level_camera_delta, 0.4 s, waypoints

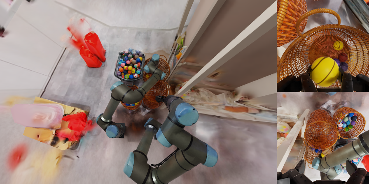R 175 636 181, 0 88 48, -100 -1 3, 88. L 189 1108 653, 9 99 9, -62 -1 78, 53. Camera 1553, -1 95 32, 100 1 0

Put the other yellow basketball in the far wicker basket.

L525533514500491502460
